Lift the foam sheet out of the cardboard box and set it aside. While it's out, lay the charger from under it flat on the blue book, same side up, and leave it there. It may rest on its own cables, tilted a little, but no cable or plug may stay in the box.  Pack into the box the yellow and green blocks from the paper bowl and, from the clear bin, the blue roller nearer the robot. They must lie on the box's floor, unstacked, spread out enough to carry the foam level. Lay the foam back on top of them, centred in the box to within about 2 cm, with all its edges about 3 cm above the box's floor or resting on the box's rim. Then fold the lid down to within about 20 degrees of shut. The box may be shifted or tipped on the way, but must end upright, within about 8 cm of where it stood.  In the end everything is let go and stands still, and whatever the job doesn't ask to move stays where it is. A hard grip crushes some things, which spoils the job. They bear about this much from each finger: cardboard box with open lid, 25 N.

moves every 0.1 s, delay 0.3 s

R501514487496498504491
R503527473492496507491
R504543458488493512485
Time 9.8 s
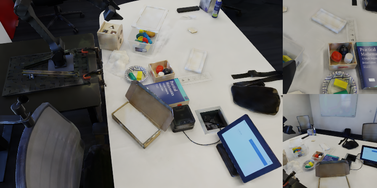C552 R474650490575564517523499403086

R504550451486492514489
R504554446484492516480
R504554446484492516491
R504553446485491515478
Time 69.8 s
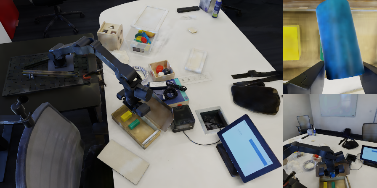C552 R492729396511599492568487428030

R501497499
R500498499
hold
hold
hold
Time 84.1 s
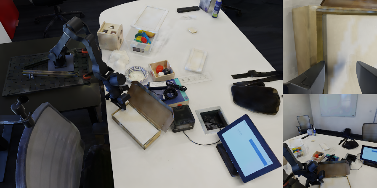C552 R476747413540582459558443442029

R500479501502500502500
R500468501505505500500
R501460502509509499500
R502461504516517497500
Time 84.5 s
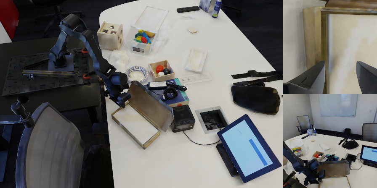C552 R474745415534588465562452439029

R501467506522523497500
R501474506522523498500
R502477506519520498500
R503480505516518498500
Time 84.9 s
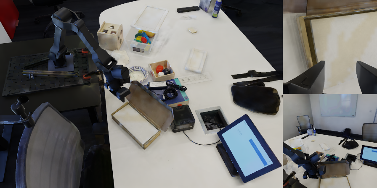C552 R475730416529592474550462422029

R504482504514517498500
R506483503513518498505
R509485503512518498505
R512485502511519498509
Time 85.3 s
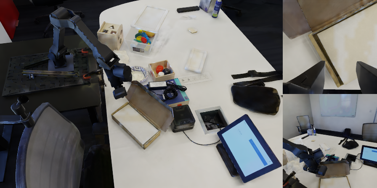C552 R475721418526596490523483404029

R514486502510519498506
R518488500508520498512
R521490500507521498508
R527492500505523499517
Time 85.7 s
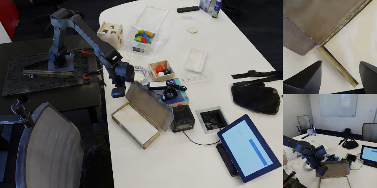C552 R479715419527596497497498400037

R531493498503524499512
R538492497503528499523
R542492497504531500514
R536493497503527500518
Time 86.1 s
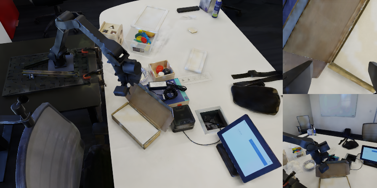C552 R488712419527596497467506406057

R529494498502522500507
R515497498500511500506
R505498499500504500500
hold
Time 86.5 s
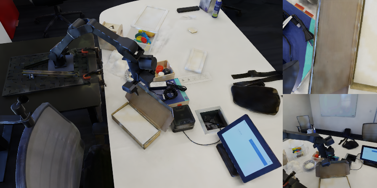C552 R503710419524597490434508425083

hold
hold
hold
hold
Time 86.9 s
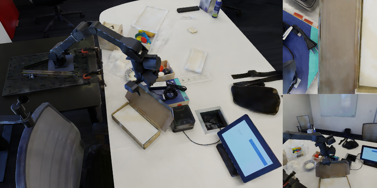C552 R505710418522597488429508430086

R505515496
R510528492
R511538492
R510540493
R506534496
R502529499
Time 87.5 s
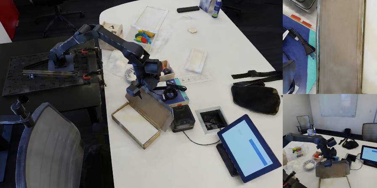C552 R508718416522597488429508430086

R496516496
R493504492
R486495486
R481489481
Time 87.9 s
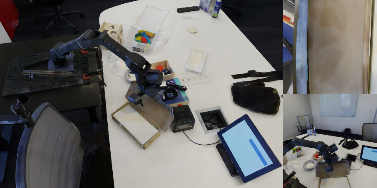C552 R509729415522597488429508430086

R479488479
R478488479
R478491479
R477494478
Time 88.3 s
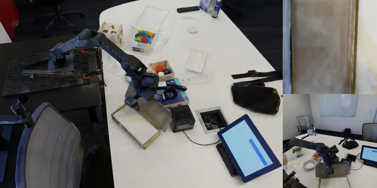C552 R503728409523597488429508430086

R476499478499499501500
R477502478
R478506478
R478509478
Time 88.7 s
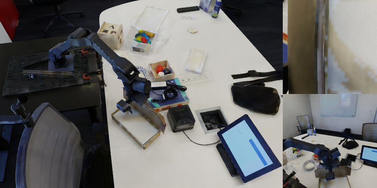C552 R494725400523597488429508430086

R480513479
R481517481
R483520483
R483524484
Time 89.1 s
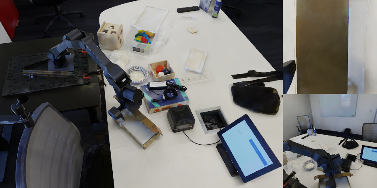C552 R486728392522597488429508430086

R487523488
R490521491
R494519494
R496517495
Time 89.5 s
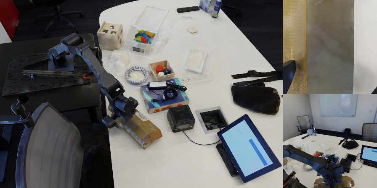C552 R479734386523597488429508430086

R497517496
R496517497
R498510498
R499504500
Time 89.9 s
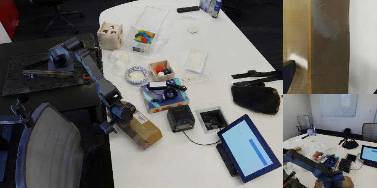C552 R476743383523597488429508430086

hold
hold
R500485501
R499471501
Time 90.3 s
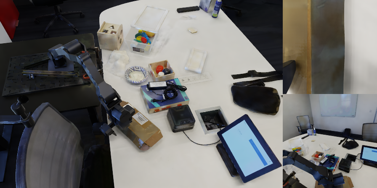C552 R475747382523597488429508430086

R501463507
R504462513
R507463526
R509463533
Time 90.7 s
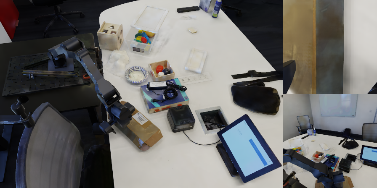C552 R475739382523597488429508430086

R509468532
R507473527
R503486514
R501496504
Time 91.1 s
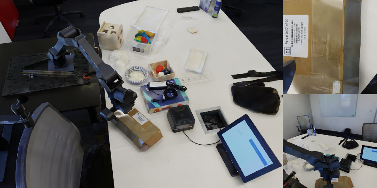C552 R479724392523597488430508429086

hold
hold
hold
hold
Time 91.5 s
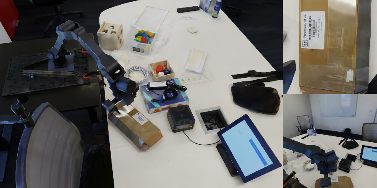C552 R481719397523597488429508430086

hold
hold
hold
hold
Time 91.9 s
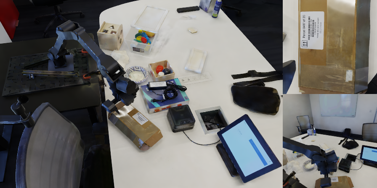C552 R480719397523597488429508430086

hold
hold
hold
hold
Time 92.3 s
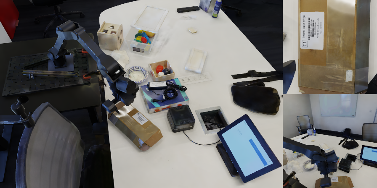C552 R480719397523597488429508430086

hold
hold
hold
hold
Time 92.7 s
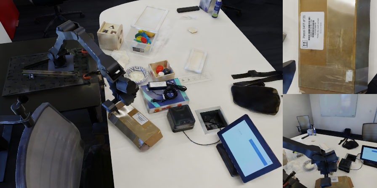C552 R480719397523597488429508430086

done
